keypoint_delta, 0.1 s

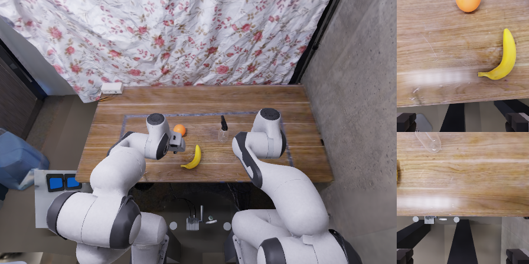R 234 938 478, -1 100 -2, 100 1 0, 78. L -185 1007 521, 0 100 1, 100 1 -8, 78. Camera 1248, -2 85 53, 100 2 0

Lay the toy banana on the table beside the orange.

L528523512500501495501501502
